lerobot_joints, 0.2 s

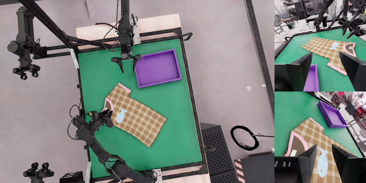R joints 41 137 109 -64 61 50, -180 -18 100, 67 56 -49, 73 -36 59, 31. L joints -9 26 11 -1 -7 7, -24 198 182, -4 -96 -27, -99 8 -14, 59. Camera 5 -56 1214, 0 12 -99, 99 -15 -1
{"right_j1.pos": 40.7, "right_j2.pos": 136.8, "right_j3.pos": 109.4, "right_j4.pos": -64.4, "right_j5.pos": 60.6, "right_j6.pos": 50.1, "right_grip.pos": 40, "left_j1.pos": -8.9, "left_j2.pos": 25.6, "left_j3.pos": 10.5, "left_j4.pos": -0.9, "left_j5.pos": -6.7, "left_j6.pos": 7.0, "left_grip.pos": 75}

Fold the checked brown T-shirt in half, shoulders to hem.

{"right_j1.pos": 39.3, "right_j2.pos": 133.2, "right_j3.pos": 104.5, "right_j4.pos": -62.2, "right_j5.pos": 57.9, "right_j6.pos": 50.0, "right_grip.pos": 40, "left_j1.pos": -11.0, "left_j2.pos": 30.7, "left_j3.pos": 12.7, "left_j4.pos": -1.5, "left_j5.pos": -7.4, "left_j6.pos": 7.7, "left_grip.pos": 74}
